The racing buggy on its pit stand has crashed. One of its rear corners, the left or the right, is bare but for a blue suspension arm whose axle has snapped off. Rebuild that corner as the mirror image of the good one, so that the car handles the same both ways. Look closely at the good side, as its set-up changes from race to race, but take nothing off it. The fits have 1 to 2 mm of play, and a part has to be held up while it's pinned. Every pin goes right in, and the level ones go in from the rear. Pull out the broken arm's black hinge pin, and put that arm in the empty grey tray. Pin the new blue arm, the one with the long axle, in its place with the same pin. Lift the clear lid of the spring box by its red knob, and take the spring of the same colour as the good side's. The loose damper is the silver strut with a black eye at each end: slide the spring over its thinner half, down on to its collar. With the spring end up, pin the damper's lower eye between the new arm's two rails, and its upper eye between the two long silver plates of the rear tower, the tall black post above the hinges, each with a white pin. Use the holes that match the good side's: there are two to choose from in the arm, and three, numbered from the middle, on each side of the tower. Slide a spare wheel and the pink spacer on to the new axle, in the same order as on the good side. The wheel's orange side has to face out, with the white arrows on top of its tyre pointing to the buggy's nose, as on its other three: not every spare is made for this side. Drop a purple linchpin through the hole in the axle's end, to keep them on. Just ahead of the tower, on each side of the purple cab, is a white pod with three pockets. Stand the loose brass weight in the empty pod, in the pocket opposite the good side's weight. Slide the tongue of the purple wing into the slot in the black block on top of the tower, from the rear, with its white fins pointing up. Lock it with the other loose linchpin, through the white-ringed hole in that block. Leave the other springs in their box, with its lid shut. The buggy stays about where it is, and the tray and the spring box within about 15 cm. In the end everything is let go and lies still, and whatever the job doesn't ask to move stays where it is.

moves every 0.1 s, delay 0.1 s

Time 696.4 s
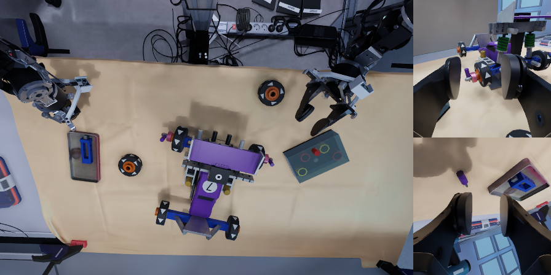C609 R399657214480582446563468429030e395578276 L556626209439471426423501563044e600597281

R482515508503495508500
R492508505501497504500
R497504503
R499502502
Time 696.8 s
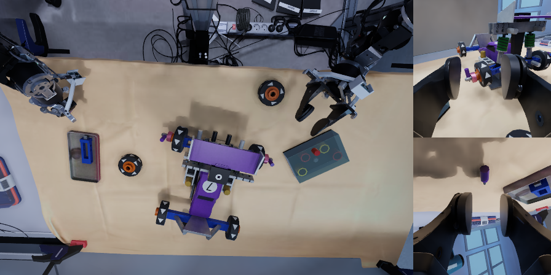C609 R393661215475580446570477433030e395580276 L556626209439471426423501563044e600597281

R499501501
R499501502
R499501502
R499501501
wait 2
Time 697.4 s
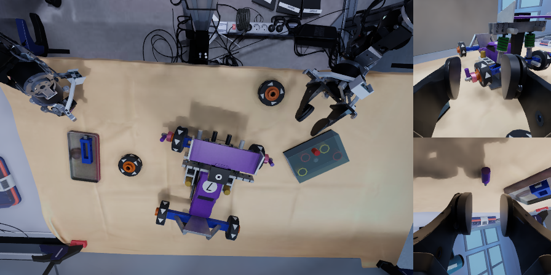C609 R393661216475580446571477433030e395580276 L556626209439471426423501563044e600597281

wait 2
R499506496500500499490
R497512492500501500490
R497516490500501500494
R499517489
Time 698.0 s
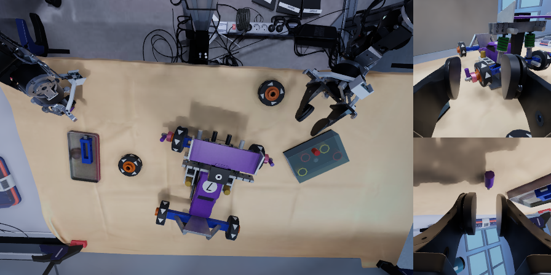C609 R391664215474581447570478432021e396583275 L556626209439471426423501563044e600597281

R500515491
R501513493
R502507495500500499479
R502502497500500499479
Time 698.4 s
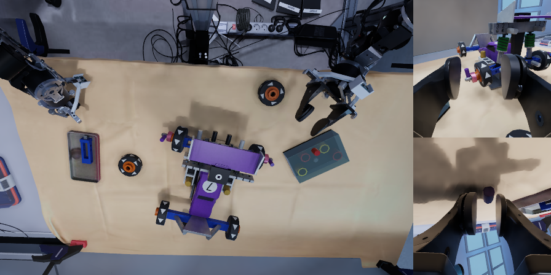C609 R391669212474580446570478433015e398587272 L556626209439471426423501563044e600597281

R500500500500500500491
R500500500500500500491
R501500501500500500491
hold
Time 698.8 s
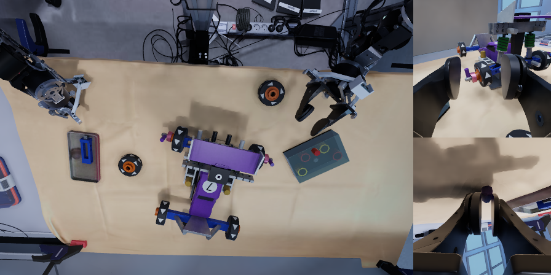C609 R391669211474580446571477433010e398588272 L556626209439471426423501563044e600597281

hold
R499500501500500500514
R499500501500500500507
hold
hold
